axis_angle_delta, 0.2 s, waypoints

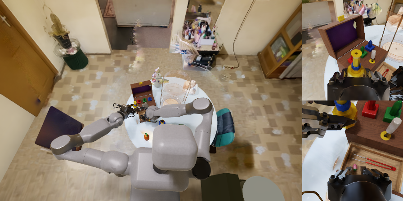R 437 127 30, 21 26 -94, 64 -77 -7, 23. L 505 199 131, 70 -35 -62, -45 -89 -1, 43. Camera -93 43 1331, 48 2 -88, 5 -100 0

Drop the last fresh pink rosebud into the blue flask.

right position: 0.0 0.1 0.0; rotation: 0.02 1.00 0.03 0.1; gripper: 2.2
left position: 0.0 0.0 0.0; rotation: -0.98 -0.22 -0.01 0.1; gripper: 0.0
